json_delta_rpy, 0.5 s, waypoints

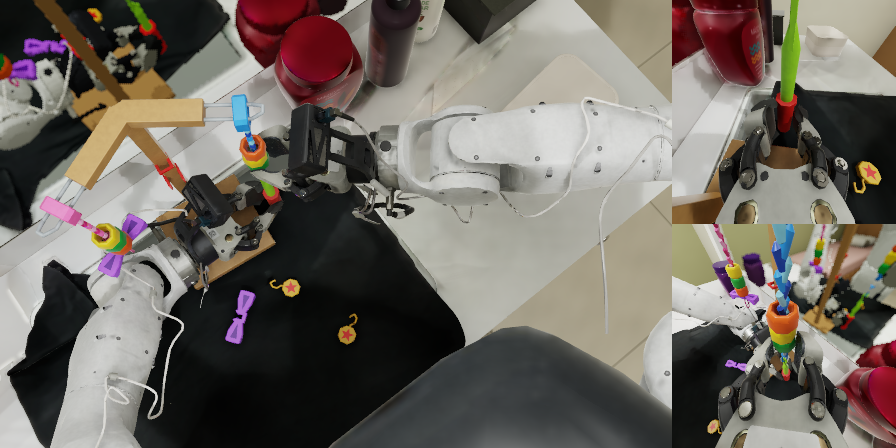R 459 -79 238, 63 74 -22, 76 -65 0, 29. L 462 -75 56, 2 -99 -15, -100 -3 5, 21. Camera 211 -7 980, 17 -13 -98, -61 -79 0

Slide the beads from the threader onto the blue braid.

{"right": {"position": {"x": 0.7, "y": -0.3, "z": 0.7}, "rotation": {"roll": 0.0, "pitch": 0.0, "yaw": -0.2}, "grip": 0.00}, "left": {"position": {"x": -0.5, "y": 0.0, "z": 8.3}, "grip": 0.00}}
